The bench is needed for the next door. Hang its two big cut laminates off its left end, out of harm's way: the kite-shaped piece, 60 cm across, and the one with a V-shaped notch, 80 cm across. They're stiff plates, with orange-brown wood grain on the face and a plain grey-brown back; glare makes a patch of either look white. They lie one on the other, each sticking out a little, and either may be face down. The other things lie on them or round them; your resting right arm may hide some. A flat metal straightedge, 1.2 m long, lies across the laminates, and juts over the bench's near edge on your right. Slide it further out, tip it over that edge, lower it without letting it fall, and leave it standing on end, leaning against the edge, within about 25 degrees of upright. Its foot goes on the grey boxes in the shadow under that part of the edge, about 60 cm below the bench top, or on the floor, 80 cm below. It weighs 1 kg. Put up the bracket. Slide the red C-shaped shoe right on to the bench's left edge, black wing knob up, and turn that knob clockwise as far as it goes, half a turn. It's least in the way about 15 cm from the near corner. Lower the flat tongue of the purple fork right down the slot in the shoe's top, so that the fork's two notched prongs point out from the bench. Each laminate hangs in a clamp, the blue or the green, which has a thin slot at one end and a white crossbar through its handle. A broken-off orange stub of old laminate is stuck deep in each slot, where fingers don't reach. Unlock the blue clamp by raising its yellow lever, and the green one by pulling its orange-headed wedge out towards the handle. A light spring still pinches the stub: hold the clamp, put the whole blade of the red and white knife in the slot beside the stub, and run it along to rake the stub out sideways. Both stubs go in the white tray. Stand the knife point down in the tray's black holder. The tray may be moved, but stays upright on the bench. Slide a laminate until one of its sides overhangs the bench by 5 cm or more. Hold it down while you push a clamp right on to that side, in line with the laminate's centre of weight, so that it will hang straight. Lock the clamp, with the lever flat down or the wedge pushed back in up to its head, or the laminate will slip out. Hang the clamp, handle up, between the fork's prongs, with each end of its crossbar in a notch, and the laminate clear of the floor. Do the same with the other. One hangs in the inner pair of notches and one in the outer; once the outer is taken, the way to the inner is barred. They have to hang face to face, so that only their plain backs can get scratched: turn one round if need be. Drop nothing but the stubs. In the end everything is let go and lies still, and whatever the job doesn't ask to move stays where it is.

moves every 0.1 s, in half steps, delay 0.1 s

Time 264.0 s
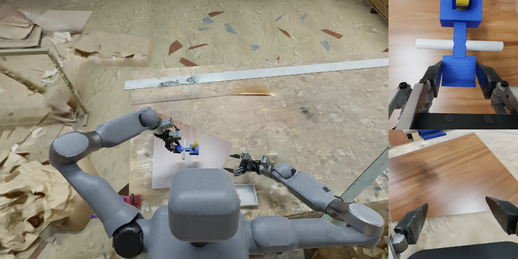C555 R552769385419544539543499590087e651691286 L484755398546589499500499400046e398655333

L454498508502494499490
L454496510502494499490
L441496508500492500490
L425496511500490500490
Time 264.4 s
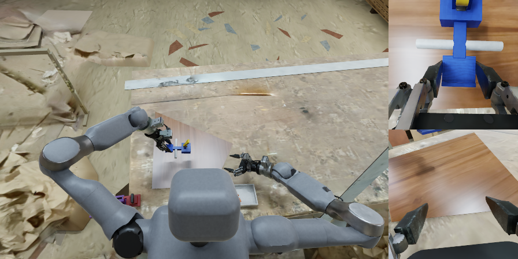C555 R552769385419544539543499590087e651691286 L473755399546589502505499400046e393656327

L452496510502494499490
L452496510500494500490
L439496509500492500490
L422496516503488501490
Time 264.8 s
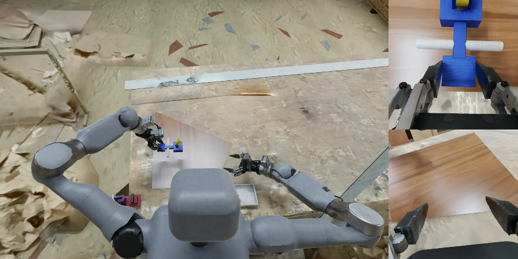C555 R552769385419544539543499590087e651691286 L461755400546589504510499401046e389657322

L452496510502494499490
L454496510500494500490
L437496510500492500490
L422496514500490500490
